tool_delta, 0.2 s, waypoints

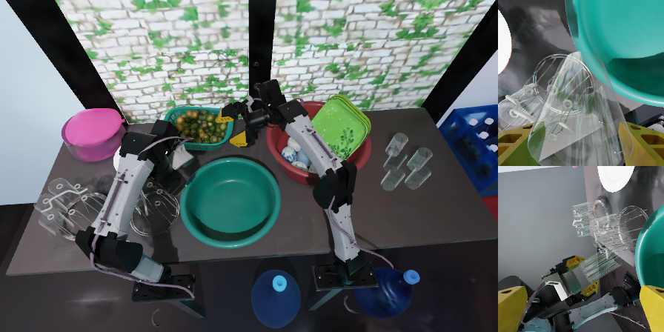R -89 649 593, -94 34 -9, 35 93 -10, 91. L -273 721 445, -8 98 19, 78 18 -60, 58. Camera 995, -2 82 57, 100 3 0

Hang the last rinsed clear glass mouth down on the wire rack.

R500500500500500500501 L487461482509502531459
